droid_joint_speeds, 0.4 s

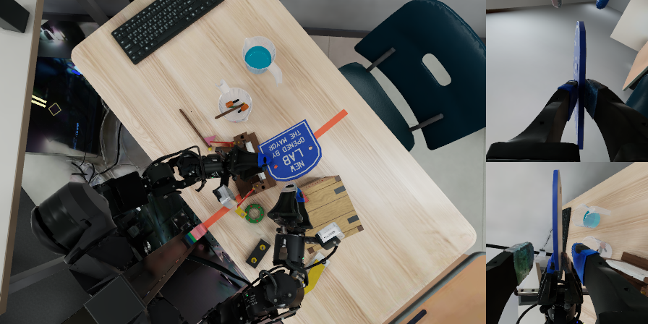R joints 8 8 3 122 64 -27 -65, 328 -45 338, 68 66 -31, 12 -52 -85, 33. L joints 4 -9 17 84 51 27 -36, 328 25 293, 73 -53 43, 12 -53 -84, 5. Camera 251 21 1074, 4 5 -100, 78 -62 0

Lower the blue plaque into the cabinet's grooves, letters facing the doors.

[0.09, -0.02, -0.14, -0.14, -0.03, 0.01, 0.13, 0.63, 0.00, 0.00, 0.00, 0.00, 0.00, 0.00, 0.00, 1.00]
